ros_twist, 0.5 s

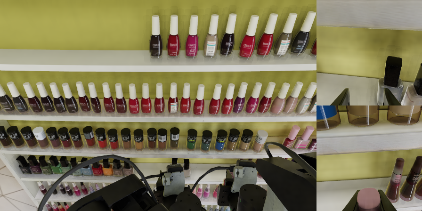R 431 -216 -53, 96 -6 -26, -6 -100 0, 17. L 446 -28 -80, 98 16 -15, 16 -99 -1, 34. Camera 66 -16 503, 77 3 -63, 2 -100 -1

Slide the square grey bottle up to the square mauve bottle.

right_twist: {linear: {x: 0.002, y: 0.000, z: 0.002}, angular: {x: 0.00, y: -0.01, z: -0.01}}
right_gripper: {position: 0.004}
left_twist: {linear: {x: 0.012, y: -0.036, z: -0.007}, angular: {x: 0.00, y: 0.00, z: 0.02}}
left_gripper: {position: 0.036}
